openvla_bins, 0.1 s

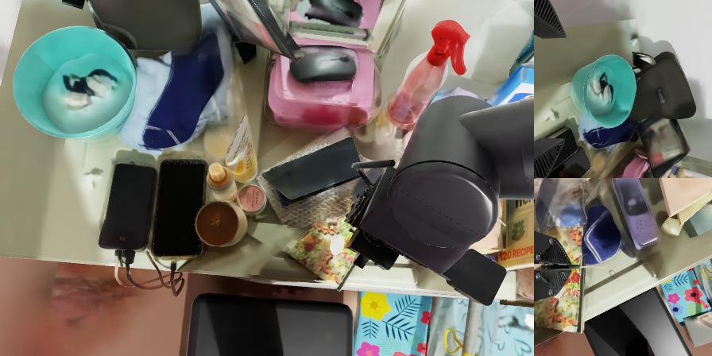R 150 91 668, 4 19 98, -53 84 -14, 5. L -408 -2 519, 37 -57 74, 89 44 -10, 103. Camera 731, 0 -24 -97

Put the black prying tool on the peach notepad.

157 118 126 127 130 139 0 128 128 128 128 128 128 255
